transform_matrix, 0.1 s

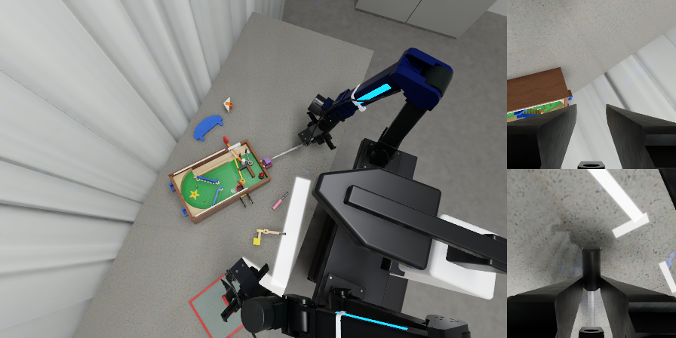R 230 -267 37, 14 15 -98, -77 64 -1, 19. L 326 313 218, 77 0 -64, 36 82 44, 30. Camera 303 190 962, 11 -26 -96, -92 -39 0
right matrix: -0.624 -0.770 0.138 0.230 -0.755 0.639 0.151 -0.267 -0.204 -0.010 -0.979 0.037; gripper: 0.019
left matrix: -0.525 0.359 0.772 0.326 0.568 0.823 0.003 0.313 -0.634 0.440 -0.636 0.218; gripper: 0.030

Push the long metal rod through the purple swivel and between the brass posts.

right matrix: -0.632 -0.764 0.127 0.231 -0.750 0.645 0.146 -0.266 -0.194 -0.003 -0.981 0.037; gripper: 0.000
left matrix: -0.525 0.360 0.771 0.326 0.568 0.823 0.002 0.313 -0.634 0.439 -0.636 0.218
